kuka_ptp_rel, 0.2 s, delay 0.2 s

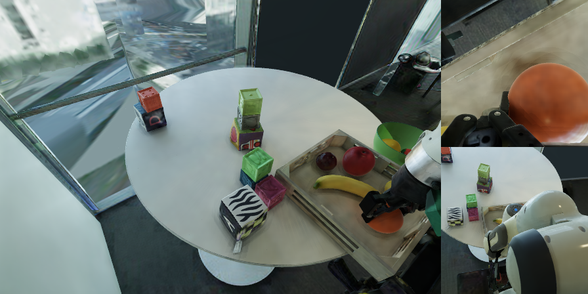R joints -1 -4 4 -172 0 168 31, 307 11 39, -1 0 -100, 47 88 0, 68. Camera 324 438 505, 58 -38 -72, -55 -83 -1

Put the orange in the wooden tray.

PTP_REL {A1 -0.13, A2 0.29, A3 0.27, A4 0.05, A5 -0.02, A6 0.15, A7 0.57}
GRIP(27.9)
